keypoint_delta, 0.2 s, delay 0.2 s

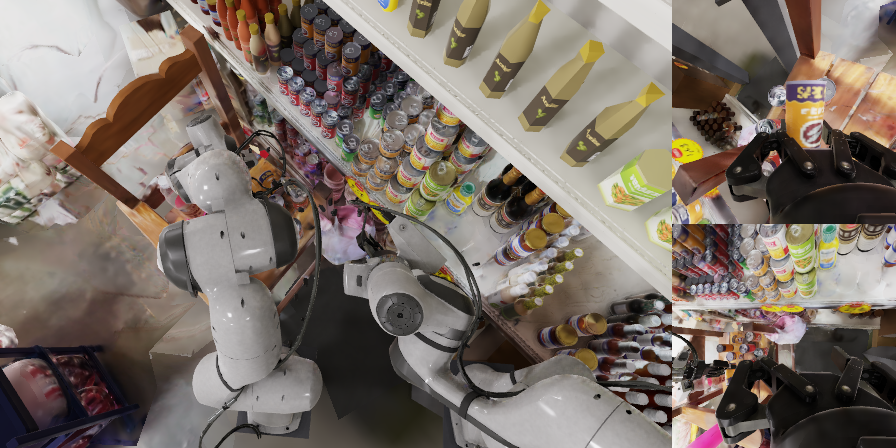R 112 913 223, 4 87 50, 70 34 -64, 89. L -250 1158 390, 24 87 -43, -94 32 14, 56. Camera 1335, 0 95 30, 100 0 0

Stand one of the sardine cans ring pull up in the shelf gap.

L531462491578468473501490504
